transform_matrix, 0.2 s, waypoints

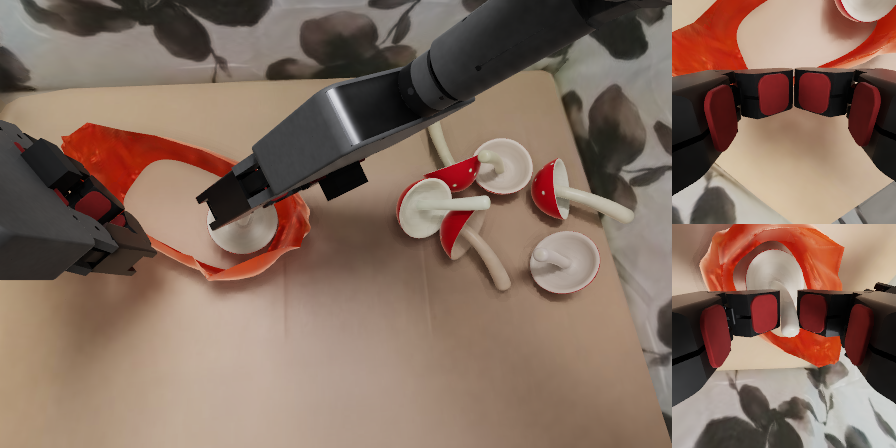R 496 98 123, 6 53 -85, -52 74 43, 2. L 485 267 94, 20 -10 -97, -79 -60 -10, 1. Camera 278 45 638, 33 -10 -94, -5 -99 9
right matrix: -0.853 -0.520 0.057 0.496 -0.416 0.740 0.528 0.098 -0.317 0.427 -0.847 0.123; gripper: 0.002
left matrix: 0.578 -0.790 0.203 0.485 -0.790 -0.605 -0.103 0.267 0.205 -0.101 -0.974 0.094; gripper: 0.001

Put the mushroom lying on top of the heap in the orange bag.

right matrix: -0.850 -0.523 0.058 0.497 -0.419 0.740 0.525 0.099 -0.318 0.422 -0.849 0.113; gripper: 0.000
left matrix: 0.578 -0.790 0.203 0.485 -0.790 -0.605 -0.103 0.268 0.205 -0.101 -0.974 0.094; gripper: 0.000
